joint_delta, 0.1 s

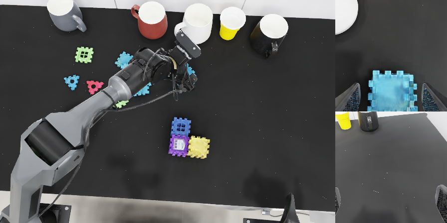R joints -4 -2 -30 -6 64 6, 97 -330 201, 89 -13 -44, -15 -99 -2, 100. L joints -39 128 -107 -5 42 13, 442 -52 56, 36 -38 -85, -74 -67 -1, 65. Camera 98 -28 798, 28 2 -96, 8 -100 0

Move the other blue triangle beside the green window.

L498507501504505496501
